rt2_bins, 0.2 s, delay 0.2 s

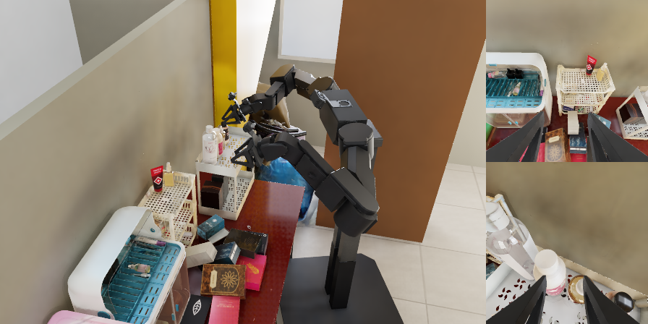R 433 -314 448, 88 4 -48, 5 -100 2, 38. L 437 272 635, 85 -32 -42, -35 -94 0, 46. Camera 552 1504 1459, -9 -82 -56, -99 11 0

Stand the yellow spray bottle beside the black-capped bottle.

0 141 147 137 127 131 139 155 128 128 128 128 128 128 136
